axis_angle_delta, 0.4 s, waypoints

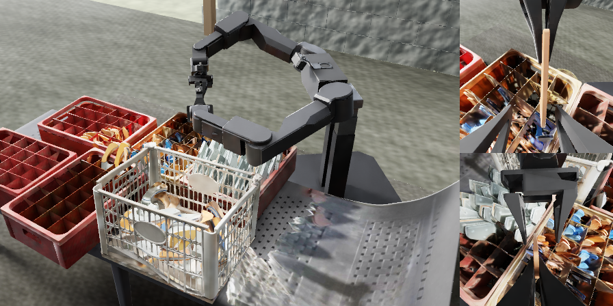R 483 -47 325, 1 79 -61, 100 -2 -1, 3. L 494 6 282, -3 -86 -50, -100 3 0, 49. Camera 540 1632 1198, -8 -82 -56, -99 10 0

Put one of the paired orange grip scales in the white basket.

right position: 0.3 -0.4 0.0; rotation: -0.57 -0.62 -0.53 1.0; gripper: 0.0
left position: -0.3 -1.2 -0.3; rotation: 0.15 -0.36 -0.92 0.7; gripper: 5.0
